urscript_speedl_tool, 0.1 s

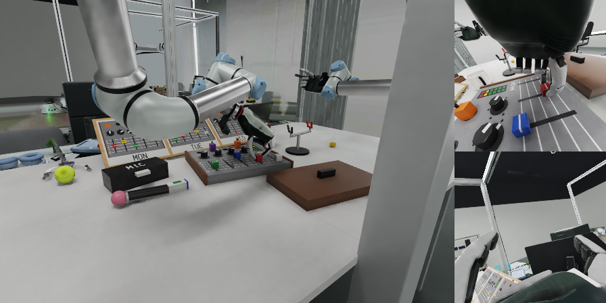R 475 3 1702, -92 -37 9, -2 27 96, 94, tips 37 78 213, 34 190 206, 11 102 144, -14 105 142, -31 108 141. L 133 340 973, 0 100 0, 92 0 38, 23, tips -29 99 210, -31 137 210, -14 98 148, 10 103 143, 26 109 141. Camera 398, 0 31 95, 100 0 0

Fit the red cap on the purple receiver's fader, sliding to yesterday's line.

speedl(in_tool([0.000, 0.000, 0.000, 0.00, 0.00, 0.00]), a=5) # right
rq_move(0) # right
set_thumb([0.000, 0.000, 0.000]) # right
set_index([0.000, 0.000, 0.000]) # right
set_middle([0.000, 0.000, 0.000]) # right
set_ring([0.000, 0.000, 0.000]) # right
set_little([0.000, 0.000, 0.000]) # right
speedl(in_tool([0.001, 0.002, -0.054, 0.00, 0.00, 0.00]), a=5) # left
rq_move(255) # left
set_thumb([0.000, 0.000, 0.000]) # left
set_index([0.000, 0.000, 0.000]) # left
set_middle([0.000, 0.000, 0.000]) # left
set_ring([0.000, 0.000, 0.000]) # left
set_little([0.000, 0.000, 0.000]) # left
